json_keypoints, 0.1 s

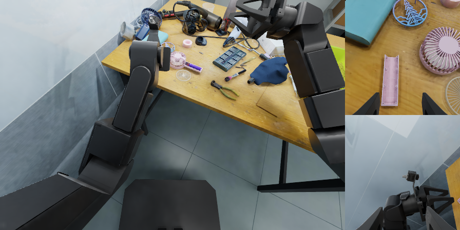R 633 -142 234, 17 98 7, 52 -3 -85, 42. L 630 72 69, 72 -8 -69, -8 -100 2, 42. Base. Camera 217 29 409, 49 -3 -87, 1 -100 4
{"right": {"points": [612.2, -260.2, 225.0, 616.5, -141.4, 259.9, 648.5, -143.1, 207.2]}, "left": {"points": [543.6, 81.2, 152.2, 627.3, 41.3, 70.0, 632.4, 102.7, 68.5]}, "base": [0.0, 0.0, 0.000]}

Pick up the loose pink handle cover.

{"right": {"points": [613.8, -257.1, 220.9, 618.4, -138.9, 257.8, 650.0, -139.7, 204.6]}, "left": {"points": [547.1, 82.9, 150.0, 629.9, 43.8, 66.6, 635.1, 105.3, 65.7]}, "base": [0.0, 0.3, 0.000]}
